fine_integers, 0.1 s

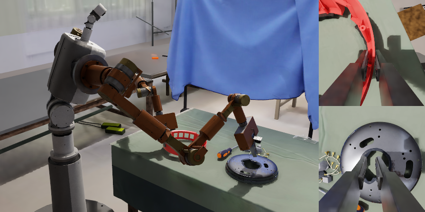R 788 -497 94, 36 -20 -91, -77 -62 -17, 12. L 493 -168 49, 3 -47 -88, -100 -8 1, 8. Base. Head -17 48. Camera -223 -1735 884, 37 86 -34, 92 -40 0
78790,-49746,9401,27345,-13621,6548,1164,49337,-16798,4941,20343,-18653,4985,793,0,0,0,-2891,8349

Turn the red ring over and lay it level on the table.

78829,-49683,8932,27354,-13617,6542,985,49499,-16930,4912,20314,-18626,5021,0,0,1,-4,-2865,8340
